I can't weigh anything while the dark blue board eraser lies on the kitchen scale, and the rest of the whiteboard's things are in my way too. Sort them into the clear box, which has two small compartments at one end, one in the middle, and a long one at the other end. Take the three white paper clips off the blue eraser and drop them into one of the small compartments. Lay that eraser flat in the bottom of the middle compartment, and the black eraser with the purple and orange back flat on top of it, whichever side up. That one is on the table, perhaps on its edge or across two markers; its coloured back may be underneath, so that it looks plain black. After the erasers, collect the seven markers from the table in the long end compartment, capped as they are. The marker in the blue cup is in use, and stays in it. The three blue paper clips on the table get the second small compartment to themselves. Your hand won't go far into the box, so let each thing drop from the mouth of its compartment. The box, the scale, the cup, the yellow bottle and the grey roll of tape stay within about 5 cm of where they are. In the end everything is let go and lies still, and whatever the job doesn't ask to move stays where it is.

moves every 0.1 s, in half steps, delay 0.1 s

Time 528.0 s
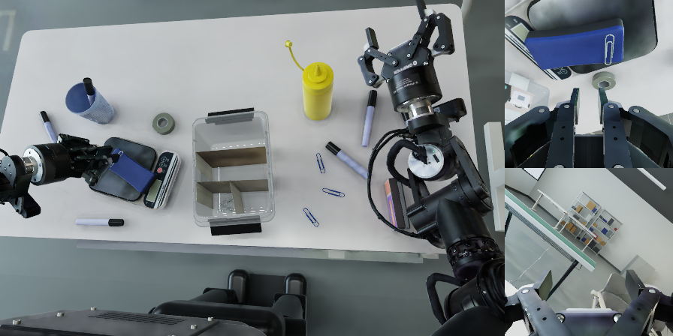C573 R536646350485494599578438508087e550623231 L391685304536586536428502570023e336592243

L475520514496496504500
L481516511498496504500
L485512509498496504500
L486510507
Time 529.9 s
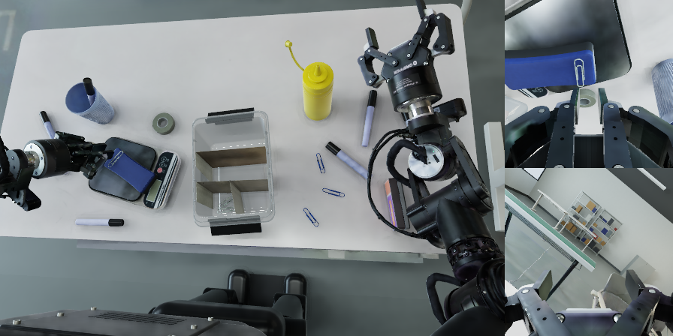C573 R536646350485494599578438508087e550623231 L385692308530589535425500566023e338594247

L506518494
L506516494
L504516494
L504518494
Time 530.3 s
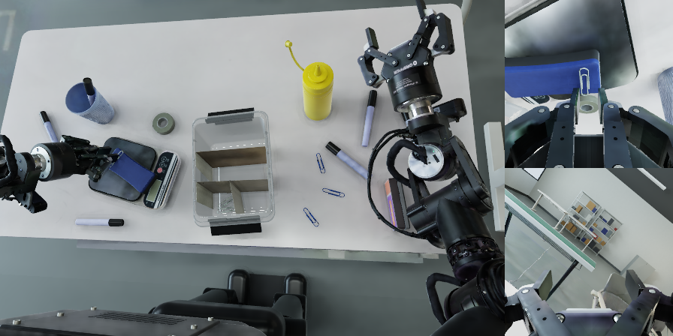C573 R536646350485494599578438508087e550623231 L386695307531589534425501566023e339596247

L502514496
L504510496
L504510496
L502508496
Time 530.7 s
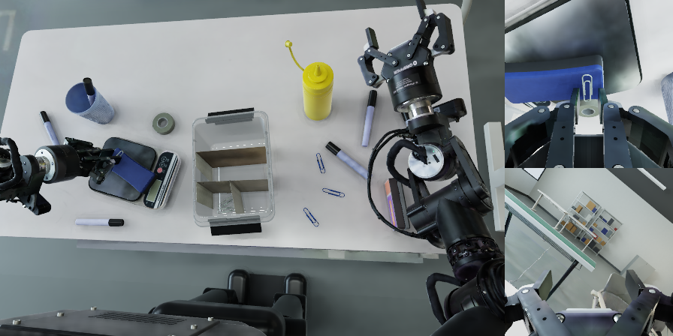C573 R536646350485494599578438508087e550623231 L386697306531589534425500566023e339597248

L500506498
L500504498
L500504496
L500504496
L500504496
L500504496
L500504496
L500504496500500502477
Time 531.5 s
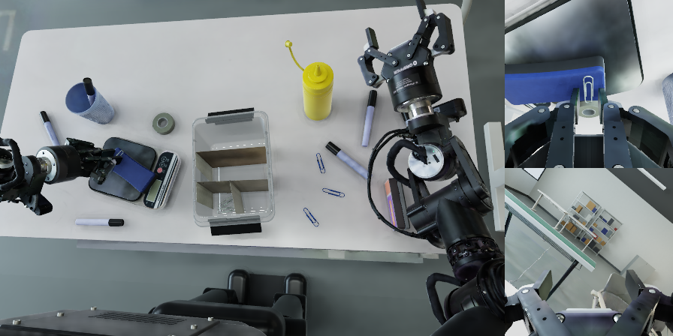C573 R536646350485494599578438508087e550623231 L386697307531589535425500566023e340598248

L500504496500500502477
L500504494498500500486
L500504494498500500492
L500504494498500500492
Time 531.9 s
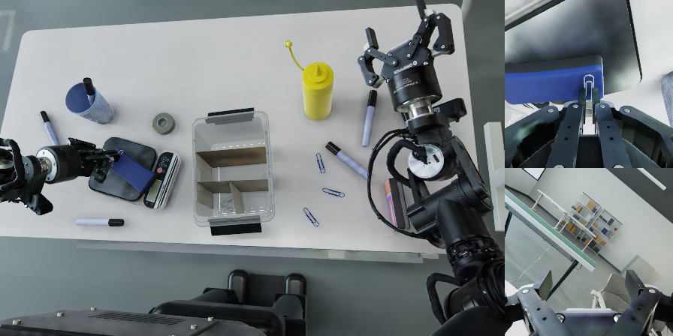C573 R536646350485494599578438508087e550623231 L386697307530589535425499566009e339597248

L500504494498500500492
L500504494
L500504494
L500504494
L500504494
L500504494
L500504494
L500504494
L500504494
L501494492
L503486492
L519462489502504496492
L535442490505506492492
L557430480509510487492
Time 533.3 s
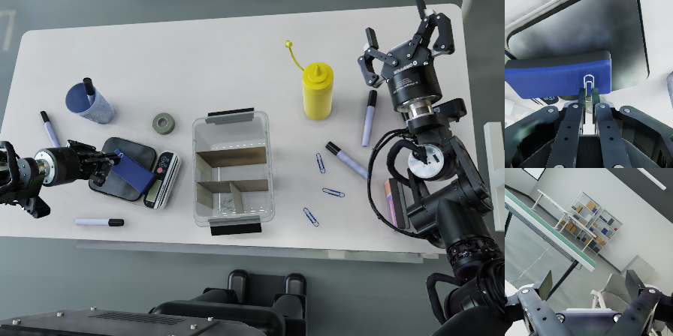C573 R536646350485494599578438508087e550623231 L390692303533588534427501568009e338595246

L572428473511514483492
L572440473511514483492
L561454478509512487492
L557460478509510489492
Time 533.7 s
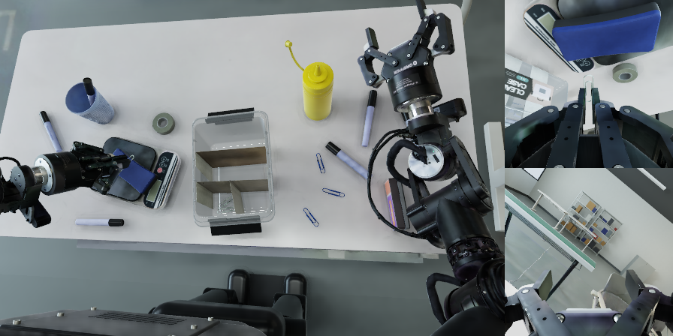C573 R536646350485494599578438508087e550623231 L404681297545582536434504575009e336592243

L563470476509510487492
L566480473509510487492
L568488469509510487492
L570492467509510487492
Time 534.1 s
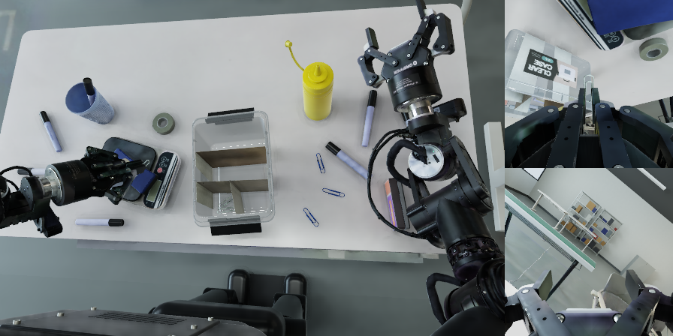C573 R536646350485494599578438508087e550623231 L417676293554575538439504579009e336594244

L570498465509510487492
L574500465509510487492
L549500477503506492492
L549498477503508492492
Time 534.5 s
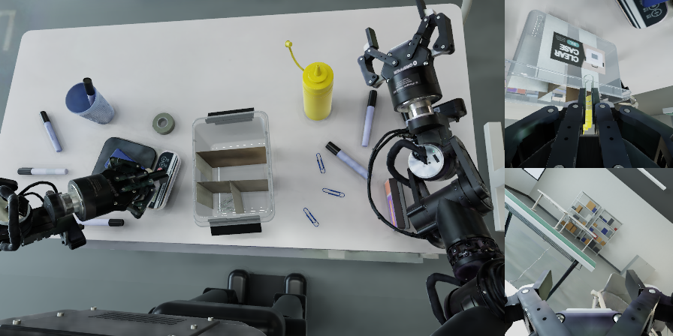C573 R536646350485494599578438508087e550623231 L429676287562569538444504583009e339600246

L559498476507508489492
L572498465509510487492
L546500475505506492492
L545502477505506492492
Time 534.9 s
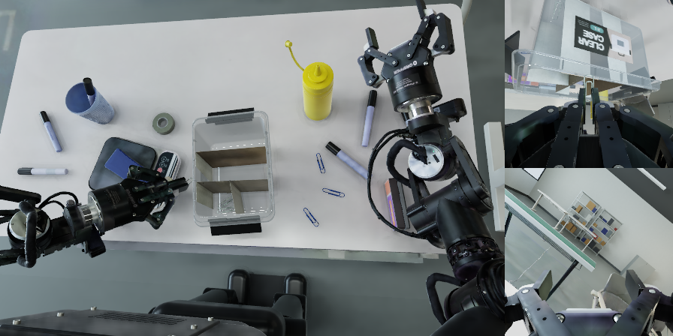C573 R536646350485494599578438508087e550623231 L439676282568562539449502586009e342606248

L549506479507506489492
L550508475505506490492
L537506481506504494492
L525510488504504494492
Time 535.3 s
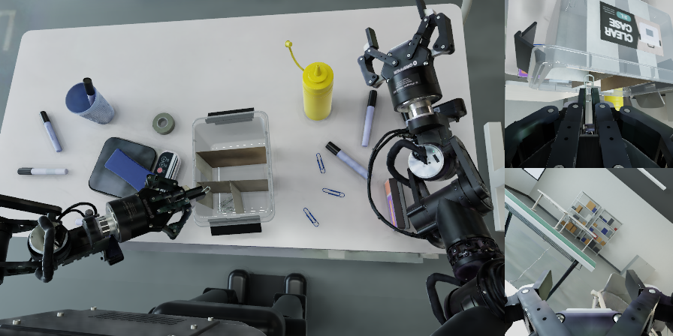C573 R536646350485494599578438508087e550623231 L448677279573556539452500588009e346612248

L518518493504502496492
L514520495502502498492
L512514495
L510510495502502496492
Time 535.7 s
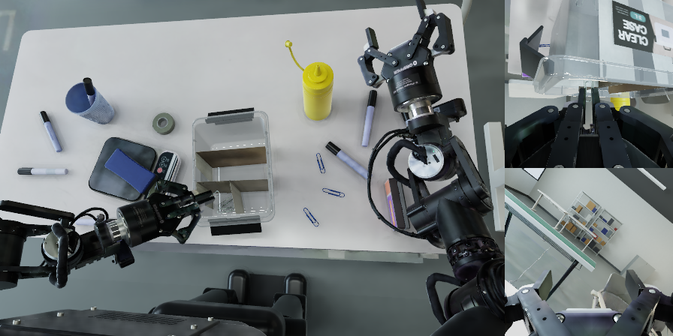C573 R536646350485494599578438508087e550623231 L450680278574554539453500589009e348615248

L508508495e503514490
L504512498
L502510502
L502510502
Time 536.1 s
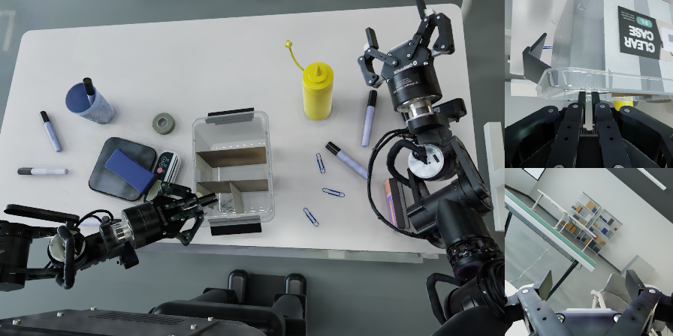C573 R536646350485494599578438508087e550623231 L451682277575553539454500589009e349617247

L502504500
hold
hold
hold
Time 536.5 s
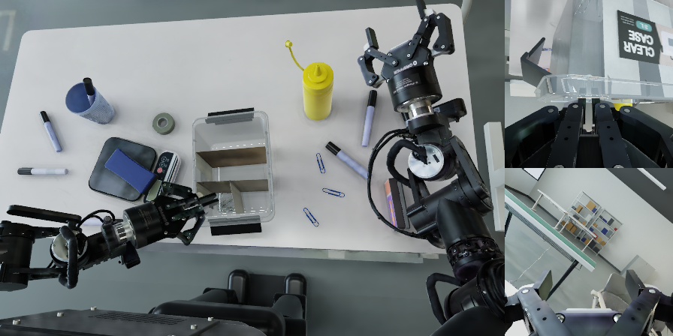C573 R536646350485494599578438508087e550623231 L451683277575553539454500589009e349618247

L502498500500500500516
L502498500500500500516
L500498500500500500513
hold
hold
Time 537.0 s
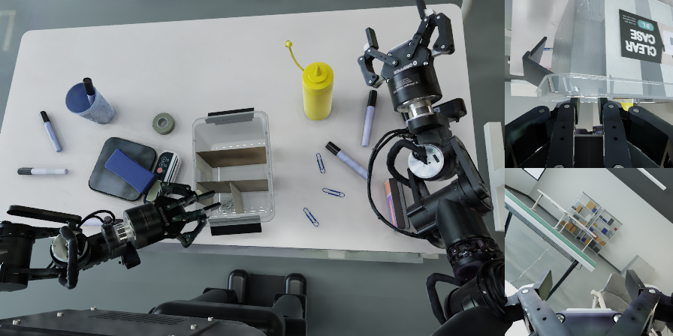C573 R536646350485494599578438508087e550623231 L451683277575553539454500589023e349618247

hold
hold
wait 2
L496492500
L494484498
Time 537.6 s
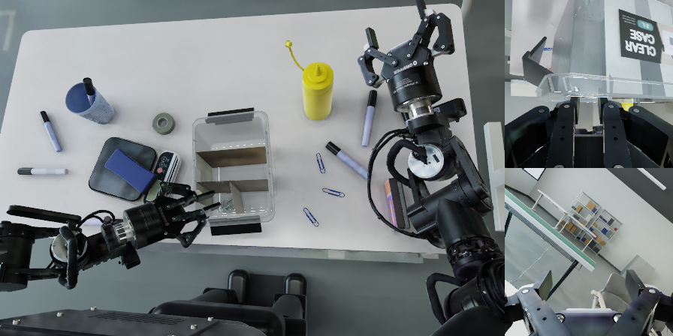C573 R536646350485494599578438508087e550623231 L451682277575553539454500589023e348617247

L476478506502504506500
L459474513505508512500
L441482524507510518540
L432492531507512522540
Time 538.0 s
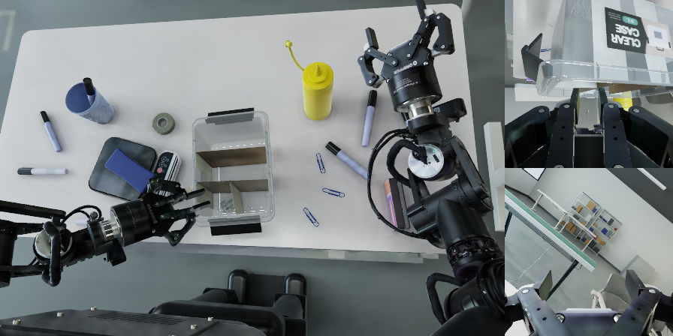C573 R536646350485494599578438508087e550623231 L444678278573558536459495591035e344610247

L444496528505510520540
L444498528505512520525
L438500528505516522514
L438502532505514520505
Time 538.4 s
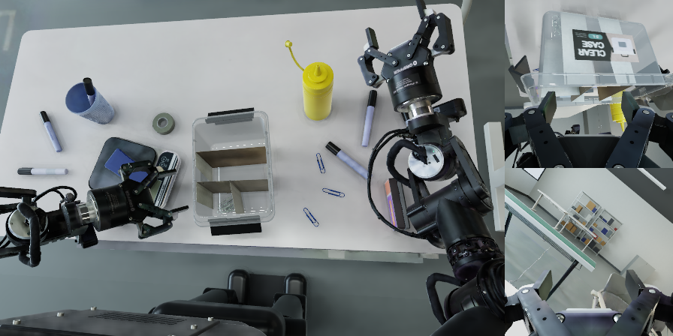C573 R536646350485494599578438508087e550623231 L433678283568567531470487594078e340600248

L438500532505514520500
L434502531505516522500
L440500530505514520500
L440502530503514518500
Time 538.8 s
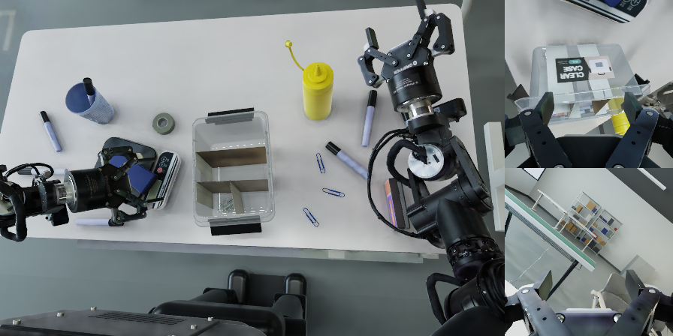C573 R536646350485494599578438508087e550623231 L421678289561575526482481596078e338592247

L434504533503518520500
L440504530503516518500
L444512530503516518500
L440522528501520520500
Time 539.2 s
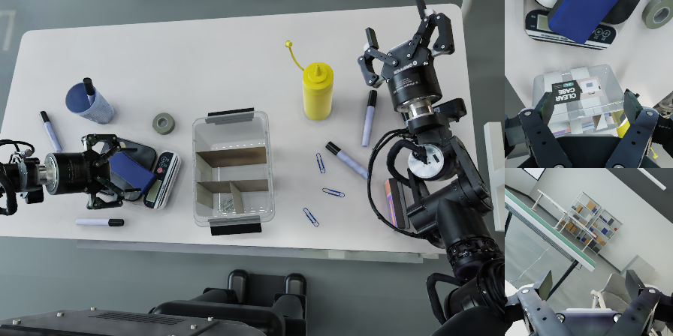C573 R536646350485494599578438508087e550623231 L409680294554582521497478597078e339588248

L448522526501516518500
L451526523501518516500
L453532519499520516500
L455532521499516514500
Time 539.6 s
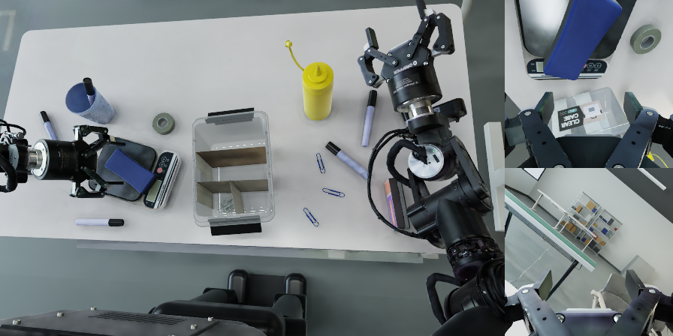C573 R536646350485494599578438508087e550623231 L398685299546588514512478597078e341588251

L477518512499510508500
L480518507499508508500e517494521
L480520507501510508500e522492523
L481516513500510506500
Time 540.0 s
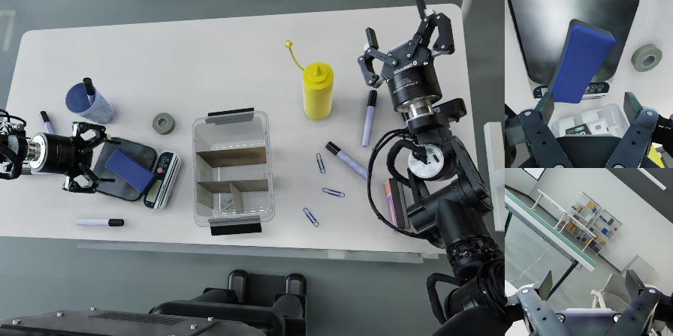C573 R536646350485494599578438508087e550623231 L392689301541590511520479596078e344589254

L487512511500508504500
L486514505498506506500
L488514501498506504500
L492510501e515492515
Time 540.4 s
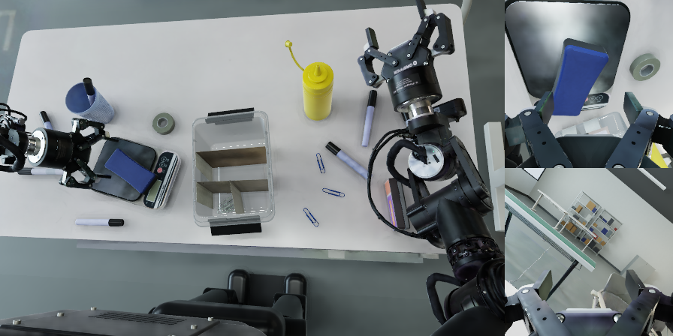C573 R536646350485494599578438508087e550623231 L390691303540591510525479595078e346589257

L492512499498504504500e517490517
L494510504
L498510504
L498508500
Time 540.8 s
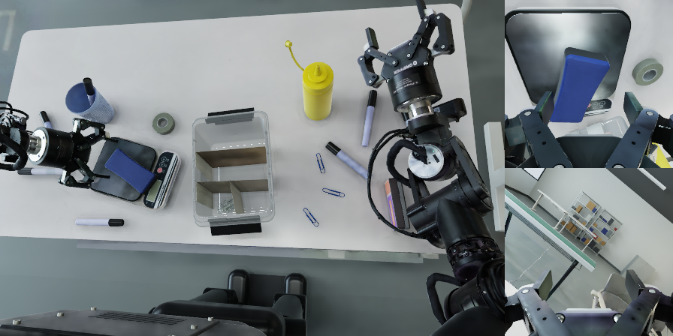C573 R536646350485494599578438508087e550623231 L388693304538592509526480594078e348588259

L498506498e509496507
L500504498e506496506
hold
hold
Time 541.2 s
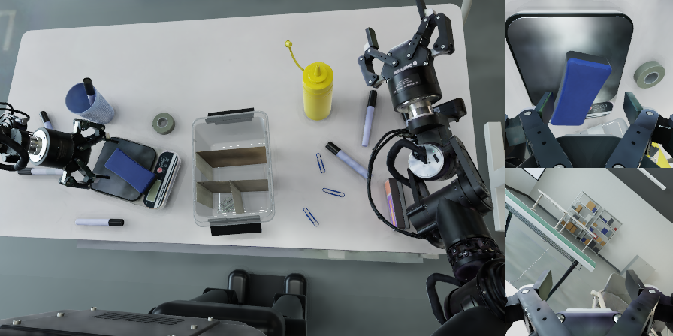C573 R536646350485494599578438508087e550623231 L388693303538592508526481595078e349588260

hold
hold
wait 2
L498508498
L498512498
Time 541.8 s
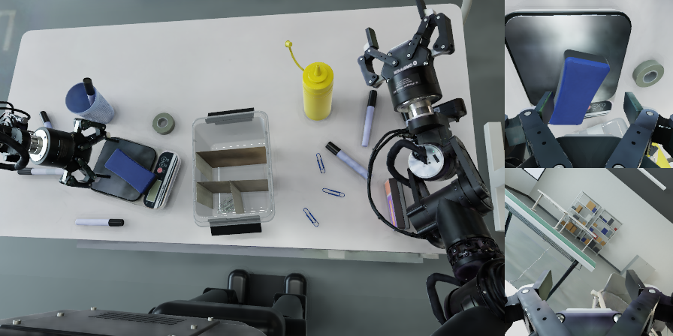C573 R536646350485494599578438508087e550623231 L388694303538592508527481594078e349588260

L500512498
L500512500
L500514500e515500513
L500516500500502500500e517500515
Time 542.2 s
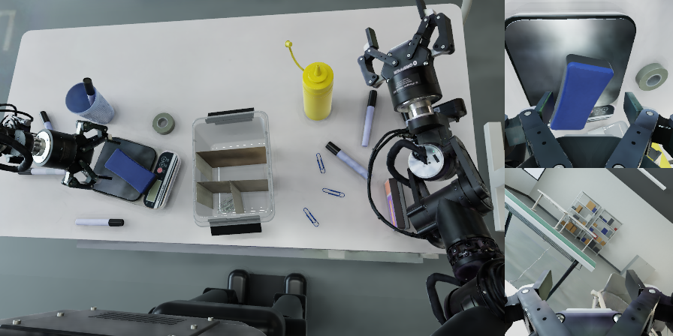C573 R536646350485494599578438508087e550623231 L388697303538592508526481595078e351590260

L502512506
L504512506
L502512500
L502512500
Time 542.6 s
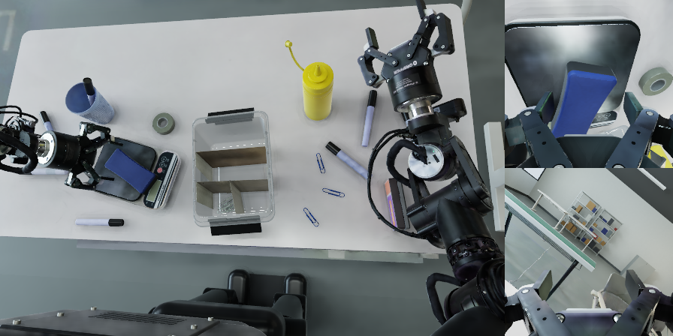C573 R536646350485494599578438508087e550623231 L388699303538592507528481594078e353591262

L502514502
L502512502
L502506502e511498507
Le509494507
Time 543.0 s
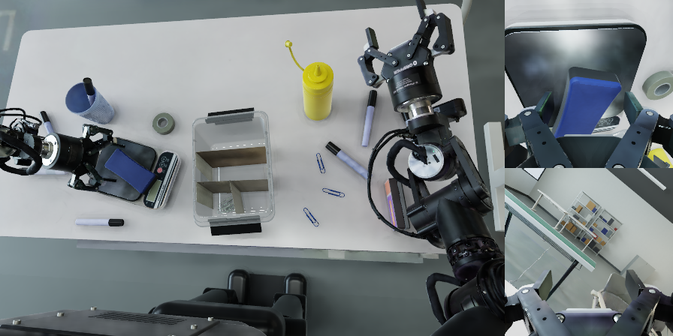C573 R536646350485494599578438508087e550623231 L388702303538592507527481594078e354592263

L502498504502500500460
L504496504502500500460
L502498502500500500464
L498500500500500500478
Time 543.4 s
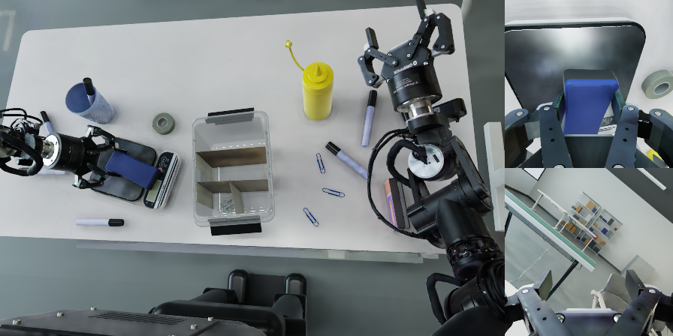C573 R536646350485494599578438508087e550623231 L388701303538592508528481594050e355592263

L498500500500500500483
L500500498500500500484
L500500498500500500484
L500500498500500500484
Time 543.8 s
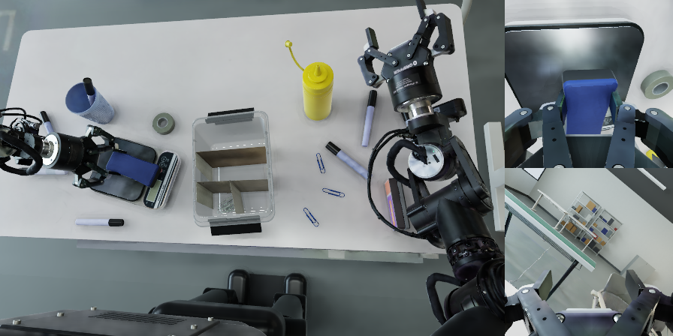C573 R536646350485494599578438508087e550623231 L388701303538592508528480594049e355592263

hold
hold
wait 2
R486498495496500498500 L498490500
R473496488494498496500 L500480500
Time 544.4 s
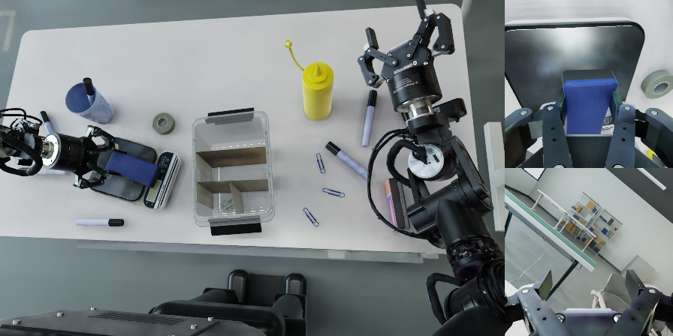C573 R535646350486495599578438508087e551622231 L388701303538592507528481594048e354590263

R452492477487496493500 L504458506504498500490
R440492472483496491500 L509442507508498499490
R438488472485494493500 L509440511510500497490
R442490472485494493500 L515436513512500497490
